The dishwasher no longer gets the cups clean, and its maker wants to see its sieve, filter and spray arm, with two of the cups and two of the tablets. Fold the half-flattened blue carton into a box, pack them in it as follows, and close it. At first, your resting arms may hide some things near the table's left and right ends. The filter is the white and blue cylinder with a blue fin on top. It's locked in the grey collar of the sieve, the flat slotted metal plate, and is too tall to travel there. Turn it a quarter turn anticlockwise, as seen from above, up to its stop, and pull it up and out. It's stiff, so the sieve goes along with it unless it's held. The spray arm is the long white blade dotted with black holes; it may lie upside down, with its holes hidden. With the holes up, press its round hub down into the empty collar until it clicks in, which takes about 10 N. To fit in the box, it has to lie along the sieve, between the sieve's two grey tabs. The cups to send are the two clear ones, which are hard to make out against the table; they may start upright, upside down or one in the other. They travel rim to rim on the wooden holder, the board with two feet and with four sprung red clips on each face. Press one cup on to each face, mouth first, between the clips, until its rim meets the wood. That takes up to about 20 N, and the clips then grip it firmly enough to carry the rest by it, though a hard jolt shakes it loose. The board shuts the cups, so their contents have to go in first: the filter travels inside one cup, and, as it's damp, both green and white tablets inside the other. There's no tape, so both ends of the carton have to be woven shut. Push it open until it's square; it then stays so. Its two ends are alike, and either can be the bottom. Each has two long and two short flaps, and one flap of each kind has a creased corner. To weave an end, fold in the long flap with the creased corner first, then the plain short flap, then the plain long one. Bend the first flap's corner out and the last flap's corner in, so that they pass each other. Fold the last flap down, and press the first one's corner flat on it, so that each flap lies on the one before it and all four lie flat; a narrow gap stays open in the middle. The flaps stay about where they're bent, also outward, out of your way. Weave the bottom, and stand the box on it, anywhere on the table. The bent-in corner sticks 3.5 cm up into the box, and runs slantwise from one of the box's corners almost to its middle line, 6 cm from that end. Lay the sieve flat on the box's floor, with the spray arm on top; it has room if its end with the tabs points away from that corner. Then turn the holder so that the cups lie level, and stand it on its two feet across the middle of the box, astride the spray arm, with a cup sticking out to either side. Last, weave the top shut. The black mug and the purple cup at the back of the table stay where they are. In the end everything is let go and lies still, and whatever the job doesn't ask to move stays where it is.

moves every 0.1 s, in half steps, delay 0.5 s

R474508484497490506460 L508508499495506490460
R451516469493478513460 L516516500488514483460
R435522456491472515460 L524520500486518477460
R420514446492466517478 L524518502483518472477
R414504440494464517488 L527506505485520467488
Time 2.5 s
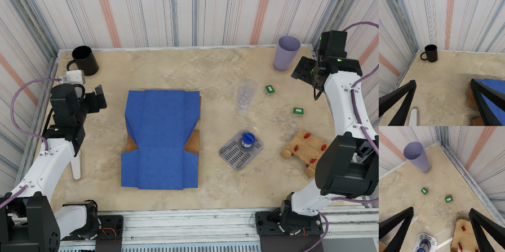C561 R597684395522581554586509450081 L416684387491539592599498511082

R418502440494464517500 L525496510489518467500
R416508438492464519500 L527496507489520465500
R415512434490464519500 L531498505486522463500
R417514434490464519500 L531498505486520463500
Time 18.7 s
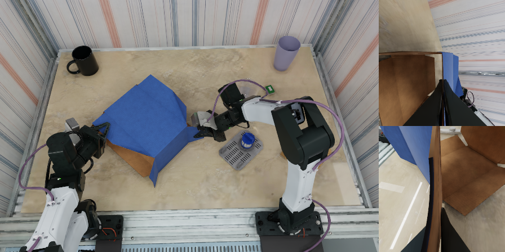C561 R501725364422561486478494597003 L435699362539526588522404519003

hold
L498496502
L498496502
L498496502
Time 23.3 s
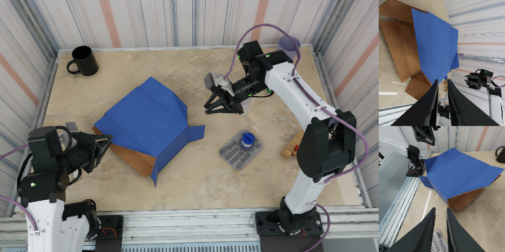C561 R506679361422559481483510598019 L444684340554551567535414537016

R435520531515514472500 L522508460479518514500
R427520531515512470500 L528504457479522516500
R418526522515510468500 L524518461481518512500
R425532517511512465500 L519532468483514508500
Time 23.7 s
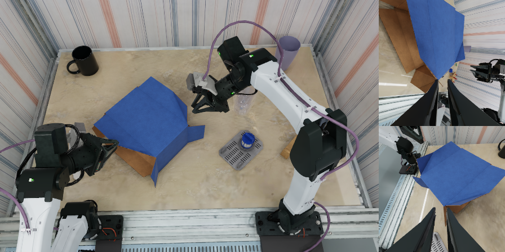C561 R496682364428568484486508599019 L449684336557558558544419538016

R437530518511512465500 L517540472484512506500
R439528514509512467500 L508536477484506504500
R449526511507510471500 L502530484486500503500
R456524506505508473500 L497518490490496501500
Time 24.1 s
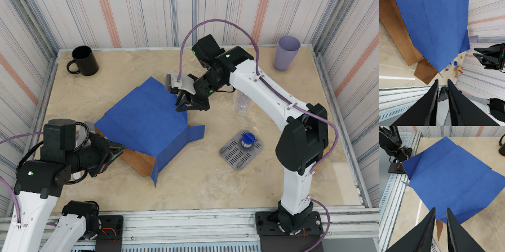C561 R484684366436576490489504599019 L454684332559565548554424536016

R469524507504506481500 L497518490490498501500
R477524506505506487500 L497516492490496499500
R484522506505506491500 L497516492490496499500
R483514508508504495500 L497512492490496499500
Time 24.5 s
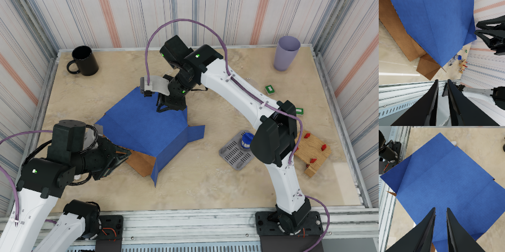C561 R470687368446584493491502600019 L456687330560567543558426534016

R481512508508504497500 L497508492492498499500
R483516508508502499500 L497506494494498501500
R484520506506502497500 L499506492
R483522508508502499500 L499506492
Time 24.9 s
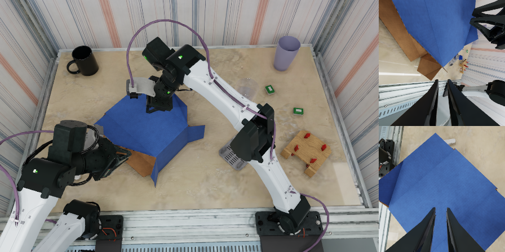C561 R465691369450587494492503600019 L456688330560568542558427535016

R481524508508502499500 L499504494
R481522508508502499500 L498504496
R483510510508502501500
R485508512510502501500
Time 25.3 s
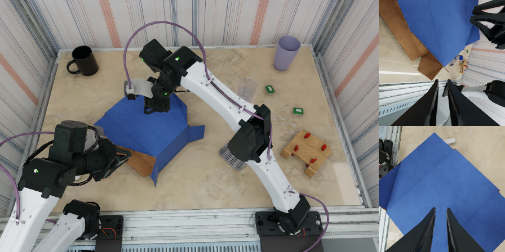C561 R464692369451587494492503600019 L456688329560568542558427536016

R487508511510502501500
R487508511510502501500
R489508511508502499500
R491500509508502501500
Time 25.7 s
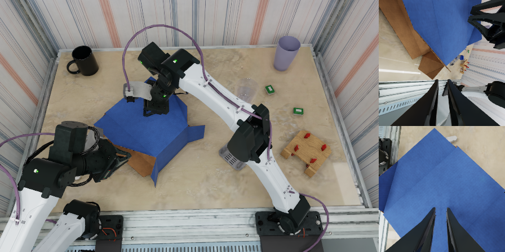C561 R463693368451587493492503600019 L456689329560569541558428538016

R493498507506502501500
R497498506
hold
R502496500
